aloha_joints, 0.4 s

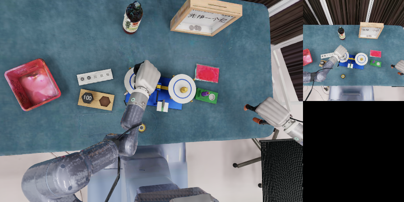R joints 49 -55 -39 -76 -98 82 17, 324 -376 150, -18 18 -97, 72 70 0, 48, tips -15 90 129, -26 136 140, -29 76 89, -43 78 74, -58 79 61. L joints -71 -78 -11 -98 18 47 70, 468 87 124, 0 1 -100, 78 -63 0, 47, tips 8 89 127, 26 129 145, 23 80 76, 40 82 68, 57 81 60. Camera 350 246 894, 5 -25 -97, -3 -97 25
[-1.235, -1.369, -0.185, -1.710, 0.316, 0.826, 1.223, 0.45, 0.008, 0.089, 0.127, 0.026, 0.129, 0.145, 0.023, 0.080, 0.076, 0.040, 0.082, 0.068, 0.057, 0.081, 0.060, 0.849, -0.959, -0.687, -1.319, -1.713, 1.438, 0.295, 0.46, -0.015, 0.090, 0.129, -0.026, 0.136, 0.140, -0.029, 0.076, 0.089, -0.043, 0.078, 0.074, -0.058, 0.079, 0.061]

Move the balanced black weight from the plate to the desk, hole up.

[-1.234, -1.372, -0.185, -1.700, 0.321, 0.818, 1.222, 0.00, 0.007, 0.091, 0.124, 0.026, 0.125, 0.144, 0.023, 0.080, 0.076, 0.040, 0.082, 0.068, 0.057, 0.081, 0.060, 0.849, -0.959, -0.687, -1.319, -1.713, 1.438, 0.295, 0.51, -0.015, 0.090, 0.129, -0.026, 0.136, 0.140, -0.029, 0.076, 0.089, -0.043, 0.078, 0.074, -0.058, 0.079, 0.061]
